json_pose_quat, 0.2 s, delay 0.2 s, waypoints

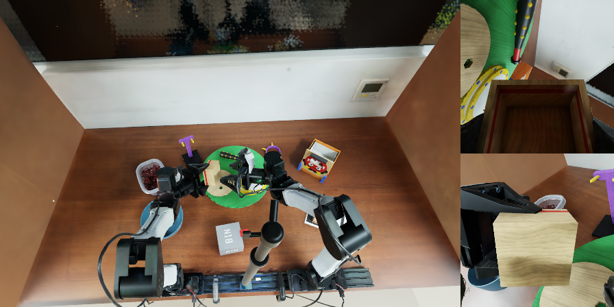R 343 50 207, 27 94 -22, 83 -35 -43, 94. L 358 127 188, 64 -71 -30, 49 8 87, 70. Camera -106 41 1012, 55 0 -83, -3 -100 -2
{"right": {"position": [0.343, 0.050, 0.207], "rotation": [0.479, -0.715, -0.313, -0.402], "gripper": 0.094}, "left": {"position": [0.358, 0.127, 0.188], "rotation": [0.585, 0.674, 0.442, 0.088], "gripper": 0.070}}

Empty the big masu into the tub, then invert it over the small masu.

{"right": {"position": [0.341, 0.052, 0.205], "rotation": [0.478, -0.720, -0.312, -0.393]}, "left": {"rotation": [0.586, 0.675, 0.440, 0.086], "gripper": 0.029}}
